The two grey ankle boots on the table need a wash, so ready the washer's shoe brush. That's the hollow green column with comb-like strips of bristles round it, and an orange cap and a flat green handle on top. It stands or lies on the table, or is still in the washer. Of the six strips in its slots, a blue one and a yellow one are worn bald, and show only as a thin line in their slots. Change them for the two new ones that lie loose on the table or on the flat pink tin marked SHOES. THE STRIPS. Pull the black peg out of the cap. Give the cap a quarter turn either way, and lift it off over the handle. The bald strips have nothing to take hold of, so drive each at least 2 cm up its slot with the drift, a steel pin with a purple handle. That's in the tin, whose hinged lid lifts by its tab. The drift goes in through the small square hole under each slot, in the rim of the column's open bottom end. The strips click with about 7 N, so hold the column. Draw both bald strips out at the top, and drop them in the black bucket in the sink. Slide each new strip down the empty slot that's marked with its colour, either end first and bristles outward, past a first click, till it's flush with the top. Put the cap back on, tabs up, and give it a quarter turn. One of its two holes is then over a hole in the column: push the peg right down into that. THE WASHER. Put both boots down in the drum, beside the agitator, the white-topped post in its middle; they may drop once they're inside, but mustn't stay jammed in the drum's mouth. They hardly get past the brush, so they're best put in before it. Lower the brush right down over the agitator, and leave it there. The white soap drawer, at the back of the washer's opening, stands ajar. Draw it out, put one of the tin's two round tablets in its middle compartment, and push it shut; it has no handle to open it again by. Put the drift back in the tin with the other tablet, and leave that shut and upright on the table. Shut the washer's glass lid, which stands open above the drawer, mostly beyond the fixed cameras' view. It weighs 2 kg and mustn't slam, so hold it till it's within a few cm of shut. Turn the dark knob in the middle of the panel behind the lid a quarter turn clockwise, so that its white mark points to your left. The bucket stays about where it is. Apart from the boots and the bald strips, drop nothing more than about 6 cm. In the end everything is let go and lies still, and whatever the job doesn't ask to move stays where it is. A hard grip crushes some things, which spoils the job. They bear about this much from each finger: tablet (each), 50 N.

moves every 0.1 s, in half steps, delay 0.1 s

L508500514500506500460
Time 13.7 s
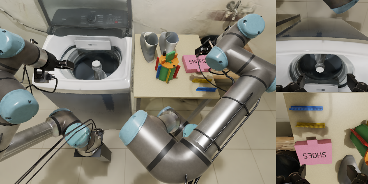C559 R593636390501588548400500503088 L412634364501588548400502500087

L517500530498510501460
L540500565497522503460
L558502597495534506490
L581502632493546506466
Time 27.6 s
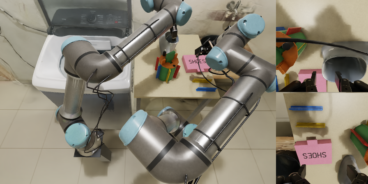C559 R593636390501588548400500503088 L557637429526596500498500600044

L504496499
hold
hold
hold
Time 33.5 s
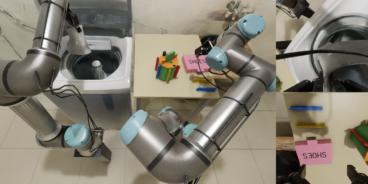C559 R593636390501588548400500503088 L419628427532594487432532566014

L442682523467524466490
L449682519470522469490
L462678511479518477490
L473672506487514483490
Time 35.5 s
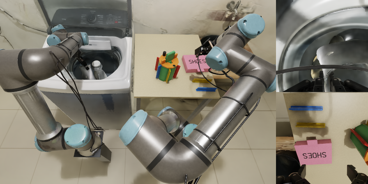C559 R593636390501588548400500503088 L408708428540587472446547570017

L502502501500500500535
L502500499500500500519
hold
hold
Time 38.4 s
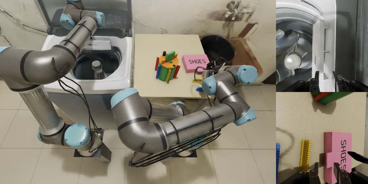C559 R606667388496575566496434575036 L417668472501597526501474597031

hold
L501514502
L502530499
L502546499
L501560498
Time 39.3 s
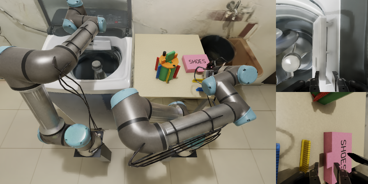C559 R606667388496575566496434575036 L417675472501596526502474596031

L499532454
L498518438
L498510423
L498506415
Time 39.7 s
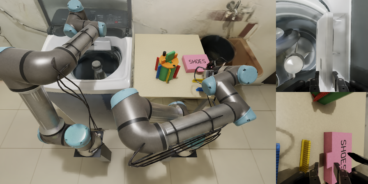C559 R606667388496575566496434575036 L417679468501596526502474596031

L499504413
L498504411
L498502423
L499502434
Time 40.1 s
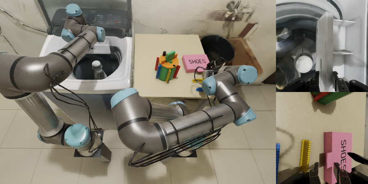C559 R606667388496575566496434575036 L417680458500596526502474596031

L499502454
L499502469
L501502481
L501502489
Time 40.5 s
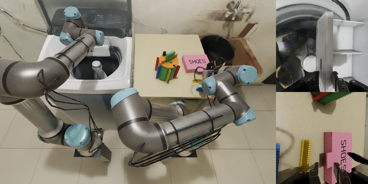C559 R606667388496575566496434575036 L417680452501596526502474596031

L500502494
L501502496
L501502496
hold
hold
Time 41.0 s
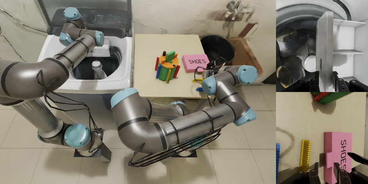C559 R606667388496575566496434575036 L417680451500597526502474597031

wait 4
R500512513 L499482504
R500524527 L499466504
R499538544 L490430501503494495469
R496548557 L480398496505484488469
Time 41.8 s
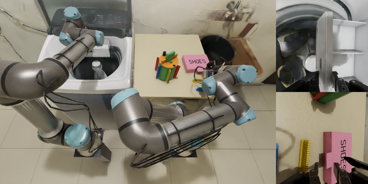C559 R606668389496575566496434575036 L417679451501597525501474597031

R495546560 L447396470510458470469
R495542560 L416402444515432454490
R495522554 L393416421520412440480
R495504547 L376428406523398431495
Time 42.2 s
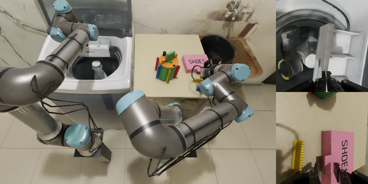C559 R606673396496575566496434575036 L412667448507595529484472595002

R496480537498500501500 L369434397524392426500
R498460528 L366438394523388424500
R499442523493500498500 L369442395524392426500
R498430521489500499500 L374444400523396431500
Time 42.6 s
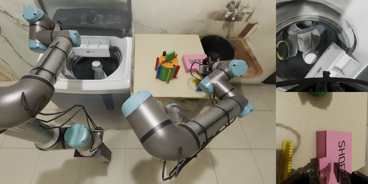C559 R605672401496575566496434575037 L396659436518588544438476574000

R498416528483500499500 L390452412520410440500
R498406534477500499500 L404458424518424449500
R497402545470500498500 L428468442513442461500
R497400553468500497500 L446476458510458470500
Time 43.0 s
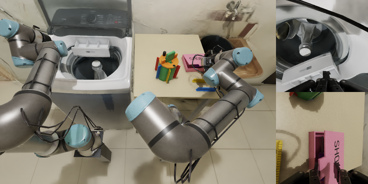C559 R605662404496579561496439579037 L383653425520579559410491542000

R497404566466500498500 L465484475507472481500
R495408575466500498500 L479490485503484489500
R494418585464500498500 L489494493503492495500
R494426592463500496500 L494498495
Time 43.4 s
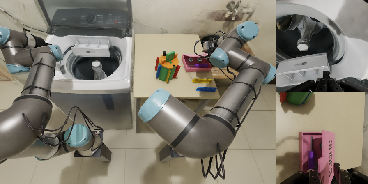C559 R605650411497587549495451587036 L378651421519575564404499529000

R492438600463500496500 L496498499
R492448605463498496500
R491462611463498496500
R492472613464500498500
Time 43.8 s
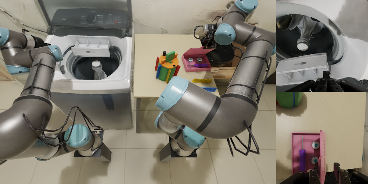C559 R604642423498594535495465594036 L377651421519574564404500528000

R493488615464500498500
R493498615464500498500
R492506600468500497500
R494512585474500497500
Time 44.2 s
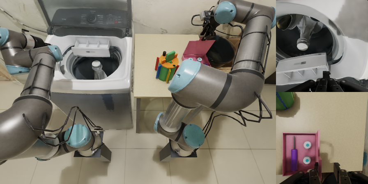C559 R603640436498598520494480598036 L377651421519574564404500528000

R494510558482500497500
R496508537489500499500
R497504520494500500500
R498502509
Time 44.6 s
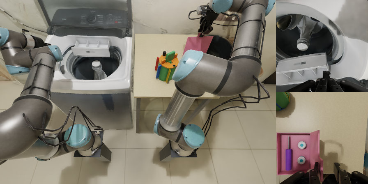C559 R603641444499599512494488599036 L377651421519574564404500528000

hold
hold
hold
hold
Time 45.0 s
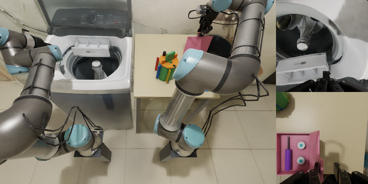C559 R603641445499599511494489599036 L377651421519574564404500528000

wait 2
R501486498
R501470496
R498448488503484497512
R496432480506470492512
R493444469510440485512
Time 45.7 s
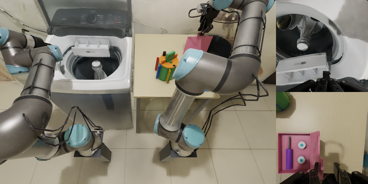C559 R602638445499599511492489599036 L377651421519574564404500528000

R489458457515414479512
R485480450517394474500
R482498447519380471500
R482512445520374469500
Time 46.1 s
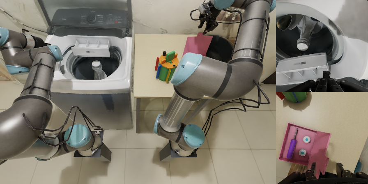C559 R601633441502599516461486591048 L377651421519574564404500528000

R480524446522372468500
R480548446521370467500
R479570444521370467500
R481604449520382469500
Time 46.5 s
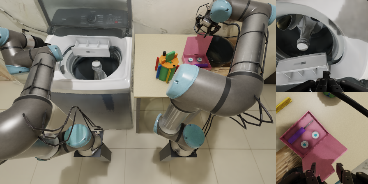C559 R599636434503596526419487557048 L377651421519574564404500528000

R482632453517394474500
R487636462515416479500
R488632468511432482500
R491606476509450487500
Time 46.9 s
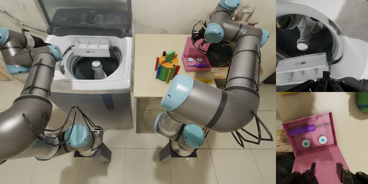C559 R597650429500594534401495514048 L377651421519574564404500528000

R493582483505464490500
R497554488505478494500
R498532492503488497500
R499516496502494499500
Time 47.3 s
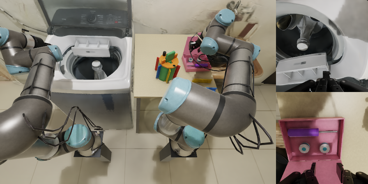C559 R596660426498593537400499497048 L377651421519574564404500528000

R499508498
hold
hold
hold
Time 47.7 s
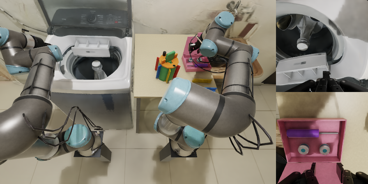C559 R596662426498593537400500495048 L377651421519574564404500528000

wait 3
R500514500
R500530500
R500548500
R500560500
R500564500
